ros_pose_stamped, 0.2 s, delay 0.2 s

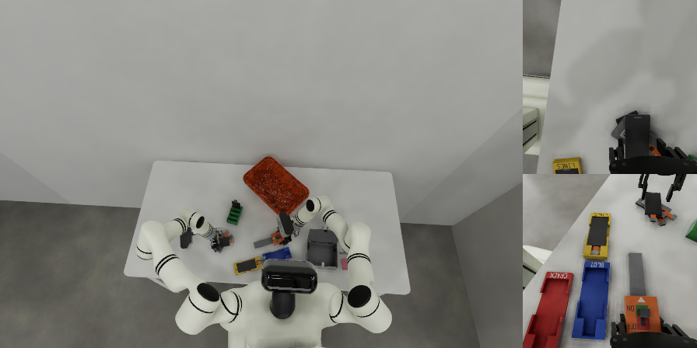R 344 -21 18, -12 41 -91, 96 29 0, 48. L 317 259 42, 4 -17 -99, 98 18 1, 53. Camera -90 48 1405, 48 1 -87, 0 -100 -1
right_pose: {position: {x: 0.3438, y: -0.0213, z: 0.0182}, orientation: {x: -0.580, y: -0.785, z: -0.129, w: 0.174}}
right_gripper: {position: 0.0480}
left_pose: {position: {x: 0.3175, y: 0.2586, z: 0.0417}, orientation: {x: 0.639, y: 0.764, z: -0.052, w: 0.068}}
left_gripper: {position: 0.0533}

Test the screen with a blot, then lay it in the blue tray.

right_pose: {position: {x: 0.3439, y: -0.0213, z: 0.0182}, orientation: {x: -0.580, y: -0.785, z: -0.129, w: 0.174}}
right_gripper: {position: 0.0353}
left_pose: {position: {x: 0.3169, y: 0.2590, z: 0.0283}, orientation: {x: 0.636, y: 0.767, z: -0.052, w: 0.068}}
left_gripper: {position: 0.0513}
